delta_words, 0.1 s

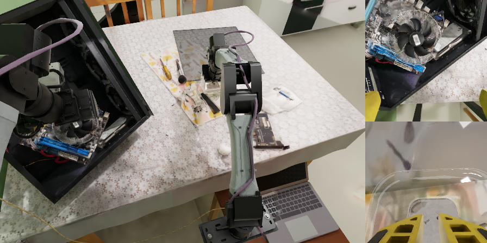R 124 683 772, -2 87 49, 100 -1 5, 14. L -264 404 335, -13 87 47, 95 -2 30, 94. Camera 719, 0 78 62, 100 1 0

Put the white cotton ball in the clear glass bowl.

R up 8 close 1 L right 0
